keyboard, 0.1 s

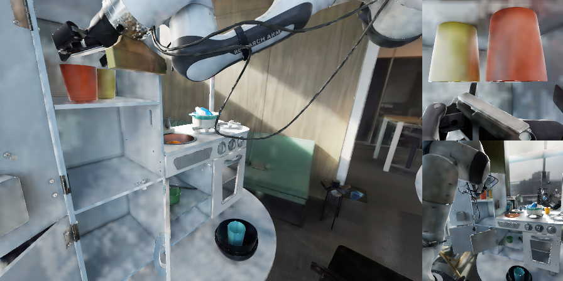R -310 -51 478, -81 43 41, -46 -1 -89, 87. Camera 643, 1 27 96, 100 -4 0

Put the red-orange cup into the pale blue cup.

> a2 f1 w1 x1
